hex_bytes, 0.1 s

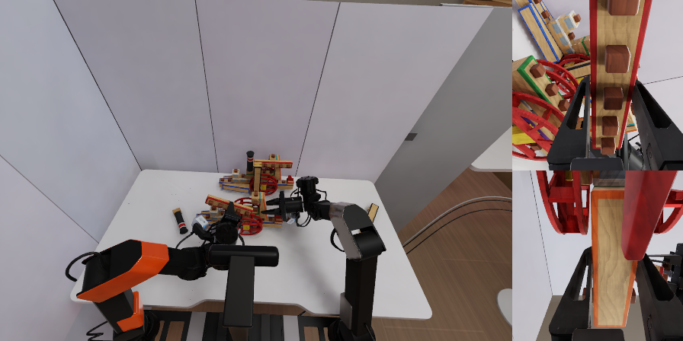R 54 679 459, -97 24 2, -2 -1 -100, 31. L -68 596 405, 0 13 99, 37 -92 12, 31. Camera 808, 3 72 70, 100 -4 0

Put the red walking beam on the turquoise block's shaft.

800800800800800800FFF7688367EB79F7FF72EFFF
